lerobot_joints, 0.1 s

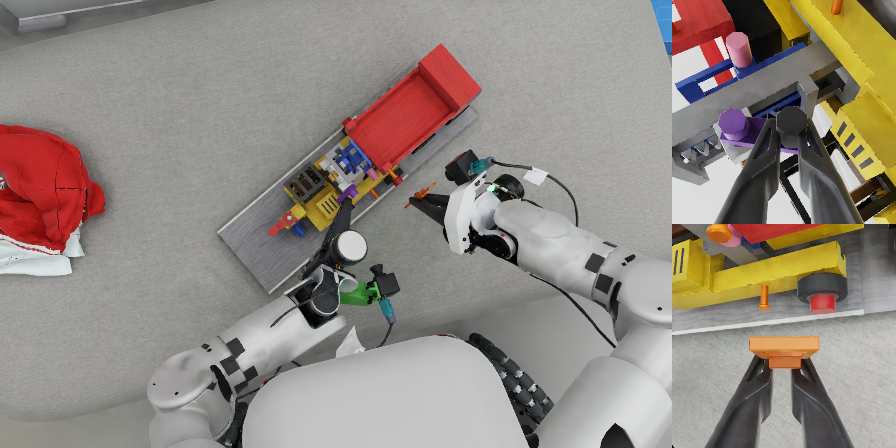R joints -53 -56 84 0 92 0 5, 295 -135 83, 50 59 -63, 43 -81 -40, 9. L joints -46 14 -80 11 48 -13 38, 299 -36 83, 80 -44 -41, -21 42 -88, 10. Camera 204 9 1023, 9 -3 -100, -22 -97 1
{"right_j1.pos": -52.7, "right_j2.pos": -56.5, "right_j3.pos": 83.9, "right_j4.pos": -0.4, "right_j5.pos": 92.0, "right_j6.pos": -0.2, "right_j7.pos": 5.3, "right_grip.pos": 22, "left_j1.pos": -45.5, "left_j2.pos": 13.9, "left_j3.pos": -80.5, "left_j4.pos": 11.4, "left_j5.pos": 48.1, "left_j6.pos": -12.7, "left_j7.pos": 38.2, "left_grip.pos": 24}

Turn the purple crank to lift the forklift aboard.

{"right_j1.pos": -52.7, "right_j2.pos": -56.5, "right_j3.pos": 83.9, "right_j4.pos": -0.4, "right_j5.pos": 92.0, "right_j6.pos": -0.2, "right_j7.pos": 5.3, "right_grip.pos": 0, "left_j1.pos": -45.2, "left_j2.pos": 14.8, "left_j3.pos": -80.4, "left_j4.pos": 9.7, "left_j5.pos": 48.2, "left_j6.pos": -12.7, "left_j7.pos": 38.7, "left_grip.pos": 0}
